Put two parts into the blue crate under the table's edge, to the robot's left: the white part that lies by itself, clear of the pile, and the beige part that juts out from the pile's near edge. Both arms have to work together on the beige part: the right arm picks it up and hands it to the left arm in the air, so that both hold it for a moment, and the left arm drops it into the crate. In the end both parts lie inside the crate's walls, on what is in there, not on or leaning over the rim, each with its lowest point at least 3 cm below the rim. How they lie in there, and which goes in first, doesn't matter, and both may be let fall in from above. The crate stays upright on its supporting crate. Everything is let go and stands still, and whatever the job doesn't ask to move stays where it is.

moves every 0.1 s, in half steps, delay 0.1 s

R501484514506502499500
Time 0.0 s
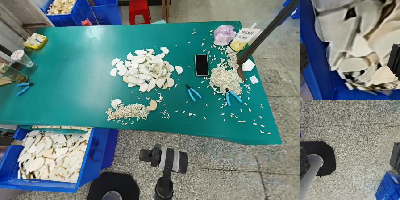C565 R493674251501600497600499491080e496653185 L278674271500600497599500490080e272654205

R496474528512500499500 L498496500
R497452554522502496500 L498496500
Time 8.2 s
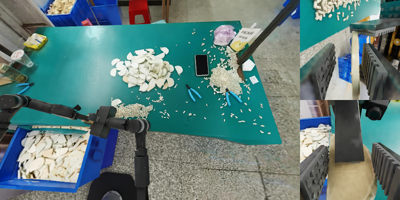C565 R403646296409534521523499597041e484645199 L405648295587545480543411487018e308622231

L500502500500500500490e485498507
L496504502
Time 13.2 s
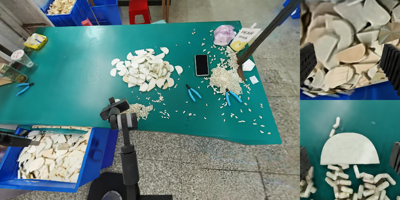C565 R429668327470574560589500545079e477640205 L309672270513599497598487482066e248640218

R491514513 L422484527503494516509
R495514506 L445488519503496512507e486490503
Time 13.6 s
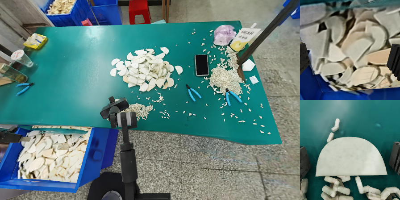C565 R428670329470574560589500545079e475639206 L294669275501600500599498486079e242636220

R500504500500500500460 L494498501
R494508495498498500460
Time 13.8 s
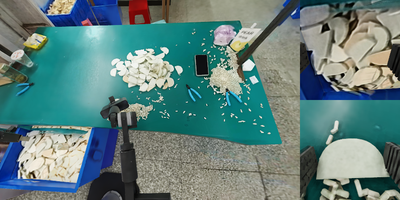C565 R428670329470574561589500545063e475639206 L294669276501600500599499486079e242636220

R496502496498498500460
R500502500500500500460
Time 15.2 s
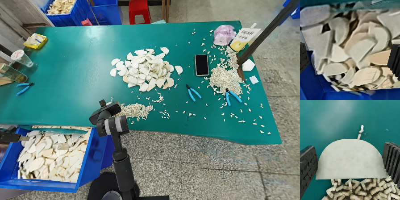C565 R419658316469575559588499548062e474641203 L294669276501600500599499486079e242636220

R393488423500490500490
R393490423500490500490
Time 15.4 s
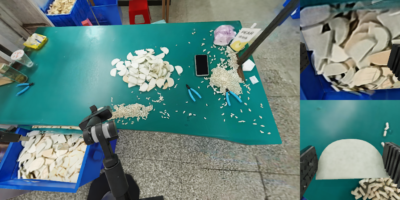C565 R409657309467575557586499550062e470643201 L294669276501600500599499486079e242636220

R393490423498490500490
R397500420498490500490
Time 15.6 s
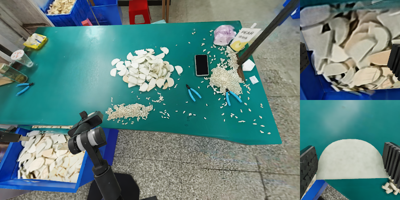C565 R398656301466575556585499553062e465645198 L294669276501600500599499486079e242636220

R395508419500488500490
R401526418498488500490
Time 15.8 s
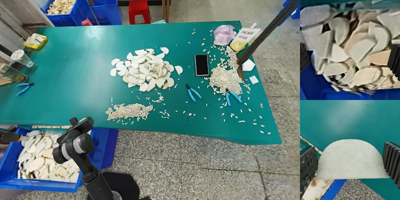C565 R388656293464576554583499556062e460646195 L294669276501600500599499486079e242636220

R407540418498488500490e479516470
R415558419498490500490e493520466
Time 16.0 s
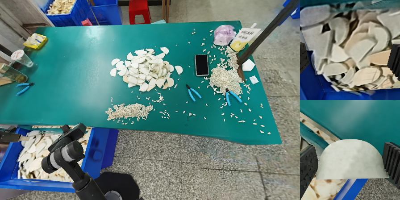C565 R378659284462576552580499560062e456648192 L294669276501600500599499486079e242636220

R423570424500490498490
R440572433498490498490
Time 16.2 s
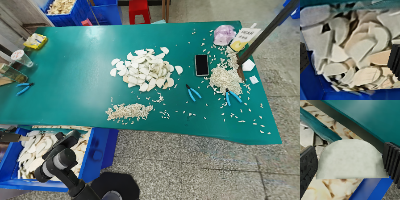C565 R369665277460576551578499562062e455650188 L294669276501600500599499486079e242636220

R449570440498492500490
R464554457
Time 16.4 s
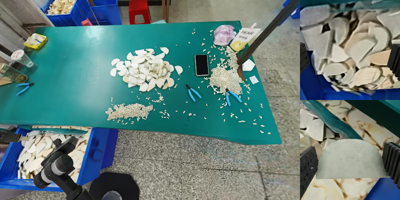C565 R363672270458576550576499565062e454652184 L294669276501600500599499486079e242636220

R475538468498496500490e512502499
R489518485e515496513
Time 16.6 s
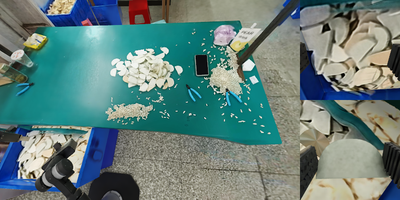C565 R359677266457576549575500566062e454653181 L294669276501600500599499486079e242636220

R502504500
hold
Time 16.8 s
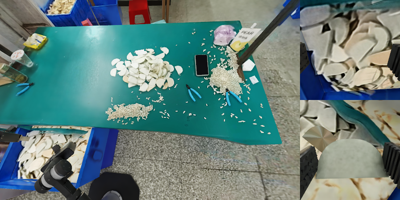C565 R358679265457576548574500567062e455653182 L294669276501600500599499486079e242636220

hold
hold
R500500500500500500518
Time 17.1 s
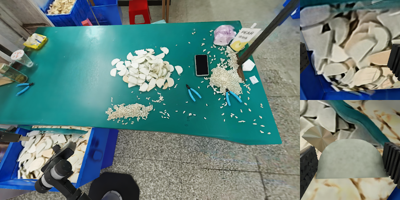C565 R358679265457576548574500567062e455653182 L294669276501600500599499486079e242636220

R500500500500500500518
R500500500500500500513
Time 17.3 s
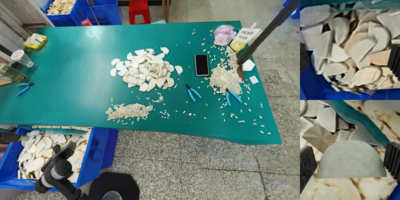C565 R358679265457576548574500567073e455653182 L294669276501600500599499486079e242636220

hold
hold
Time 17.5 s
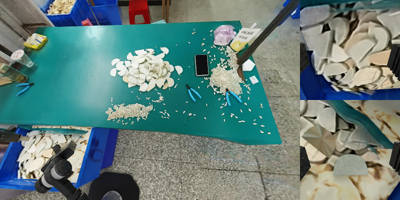C565 R358679265457576548574500567080e455653182 L294669276501600500599499486079e242636220

hold
R508482497
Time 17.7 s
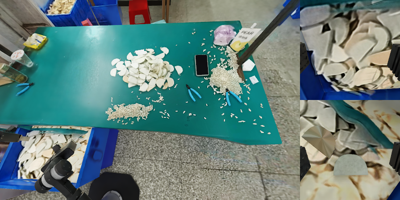C565 R358679265457576548574500567080e455653182 L294669276501600500599499486079e242636220

R515464493
R525438488
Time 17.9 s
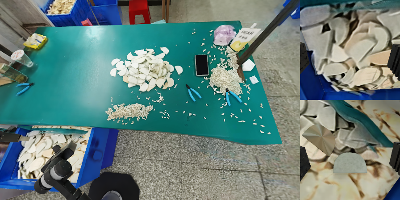C565 R359677264457577548574500567080e456653182 L294669276501600500599499486079e242636220

R531420481
R533416483e525482538
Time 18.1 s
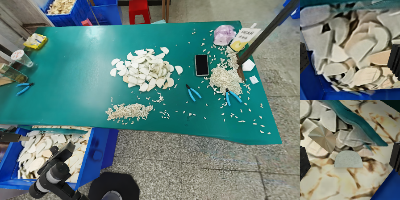C565 R362670262457577548574500567080e457653184 L294669276501600500599499486079e242636220

R531418485e528478544
R525438492
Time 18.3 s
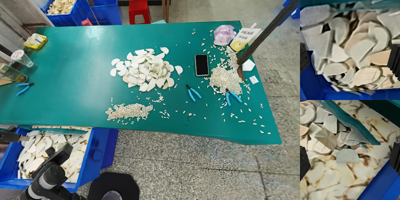C565 R366661260457577547575501567080e459651187 L294669276501600500599499486079e242636220

R516456495
R508478499
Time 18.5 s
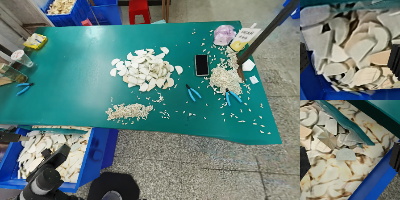C565 R368656259457577548574500567080e461650190 L294669276501600500599499486079e242636220

R502494502e507492513
Re507494511
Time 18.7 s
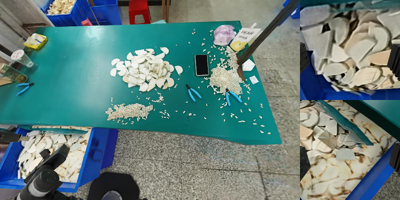C565 R368654259457576548574500567080e461649191 L294669276501600500599499486079e242636220

hold
hold
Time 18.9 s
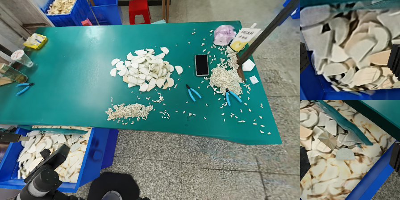C565 R369654259457576548574500567080e462649192 L294669276501600500599499486079e242636220

hold
hold
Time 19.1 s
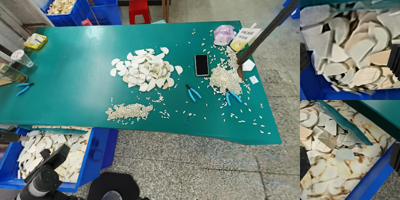C565 R369654259457576548574500567080e462649192 L294669276501600500599499486079e242636220

hold
hold
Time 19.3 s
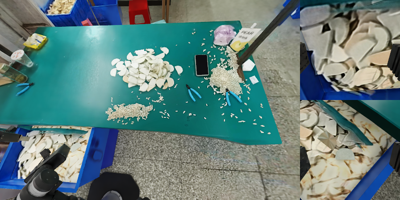C565 R369654259457576548574500567080e462649192 L294669276501600500599499486079e242636220

hold
hold
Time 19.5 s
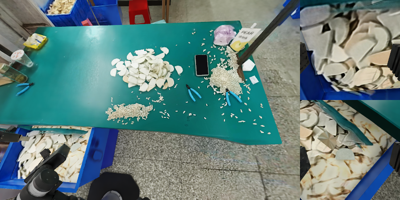C565 R369654259457576548575500567080e462649192 L294669276501600500599499486079e242636220

hold
hold
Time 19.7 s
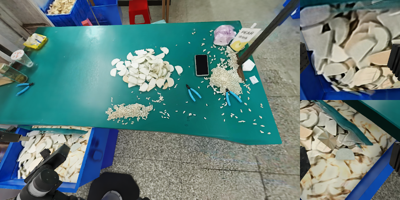C565 R369654259457576548575500567080e462649192 L294669276501600500599499486079e242636220

hold
hold
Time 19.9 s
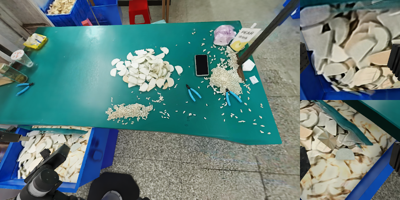C565 R369654259457576548575500567080e462649192 L294669276501600500599499486079e242636220

hold
hold
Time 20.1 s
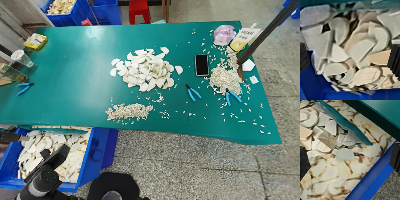C565 R369654259457576548575500567080e462649192 L294669276501600500599499486079e242636220

done
